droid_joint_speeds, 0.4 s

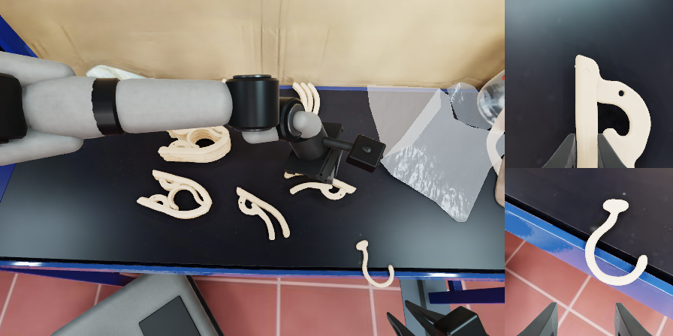R joints -32 30 -23 -47 6 -21 -77, 528 -204 49, 8 79 -61, 100 -10 0, 31. L joints -34 9 -35 -66 -8 40 -48, 584 28 35, 23 -44 -87, -88 -47 0, 11. Camera 365 -80 550, 21 36 -91, 83 -56 -3

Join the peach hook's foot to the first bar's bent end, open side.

[0.00, 0.00, 0.00, 0.00, 0.00, 0.00, 0.00, 0.65, 0.00, 0.00, 0.00, 0.00, 0.00, 0.00, 0.00, 1.00]
